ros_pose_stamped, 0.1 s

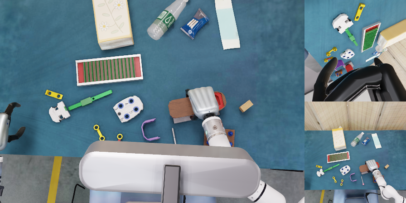R 392 -126 80, -12 48 -87, 97 22 -1, 64, tips -28 92 126, -41 142 140, -43 79 92, -54 79 74, -68 84 61. L 321 419 184, 42 -62 -67, 88 10 46, 66, tips 36 81 129, 53 140 138, 49 78 87, 63 78 74, 72 83 55. Camera 209 1 1117, 19 1 -98, 3 -100 0
right_pose: {position: {x: 0.3920, y: -0.1263, z: 0.0803}, orientation: {x: -0.603, y: -0.755, z: -0.159, w: 0.204}}
right_gripper: {position: 0.0637}
right_thumb: {thumb_x: -0.0275, thumb_y: 0.0917, thumb_z: 0.1260}
right_index: {index_x: -0.0410, index_y: 0.1419, index_z: 0.1402}
right_middle: {middle_x: -0.0427, middle_y: 0.0793, middle_z: 0.0924}
right_ring: {ring_x: -0.0542, ring_y: 0.0789, ring_z: 0.0741}
right_little: {little_x: -0.0684, little_y: 0.0842, little_z: 0.0614}
left_pose: {position: {x: 0.3209, y: 0.4195, z: 0.1841}, orientation: {x: 0.670, y: 0.621, z: -0.062, w: 0.403}}
left_gripper: {position: 0.0655}
left_thumb: {thumb_x: 0.0359, thumb_y: 0.0808, thumb_z: 0.1294}
left_index: {index_x: 0.0528, index_y: 0.1402, index_z: 0.1383}
left_middle: {middle_x: 0.0494, middle_y: 0.0780, middle_z: 0.0866}
left_ring: {ring_x: 0.0632, ring_y: 0.0782, ring_z: 0.0738}
left_little: {little_x: 0.0722, little_y: 0.0835, little_z: 0.0546}

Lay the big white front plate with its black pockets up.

right_pose: {position: {x: 0.3920, y: -0.1267, z: 0.0794}, orientation: {x: -0.603, y: -0.755, z: -0.158, w: 0.203}}
right_gripper: {position: 0.0755}
right_thumb: {thumb_x: -0.0280, thumb_y: 0.0903, thumb_z: 0.1272}
right_index: {index_x: -0.0408, index_y: 0.1438, index_z: 0.1402}
left_pose: {position: {x: 0.3209, y: 0.4195, z: 0.1841}, orientation: {x: 0.670, y: 0.621, z: -0.062, w: 0.402}}
left_gripper: {position: 0.0714}
left_thumb: {thumb_x: 0.0357, thumb_y: 0.0815, thumb_z: 0.1290}
left_index: {index_x: 0.0529, index_y: 0.1393, index_z: 0.1382}
